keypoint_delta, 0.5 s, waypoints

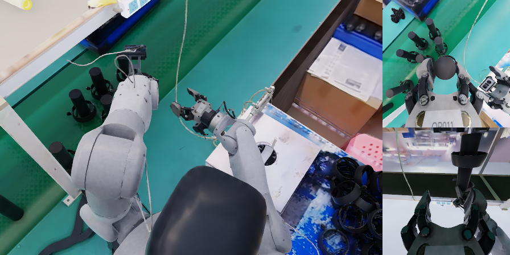R -39 896 659, -78 0 63, -63 1 -78, 83. L -161 833 685, -9 65 76, 100 5 8, 52. Camera 1164, 0 86 51, 100 0 0

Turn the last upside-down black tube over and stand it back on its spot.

R499497500503502503497502496 L425506474336462487431465458
